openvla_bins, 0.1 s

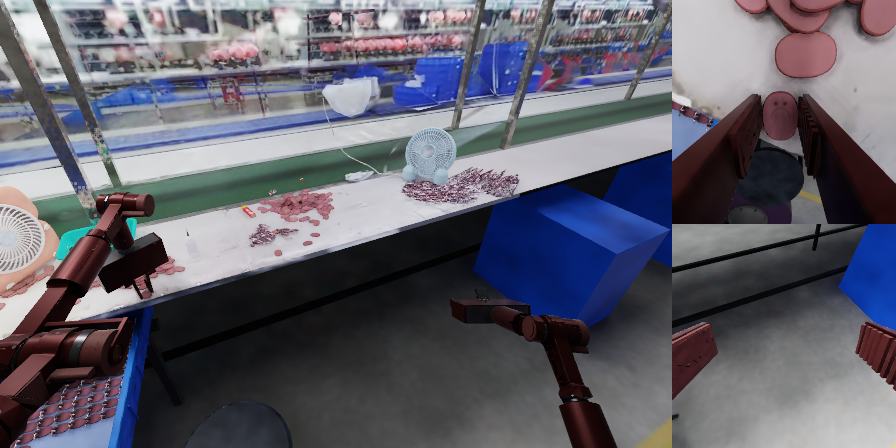R 388 229 928, -1 7 100, 100 0 1, 92. L -544 191 910, -7 79 60, 61 -44 65, 23. Base. Camera 680, 0 -83 -56

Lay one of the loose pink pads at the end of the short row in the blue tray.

128 128 128 128 128 128 255 129 128 126 127 128 128 48 128 128 128
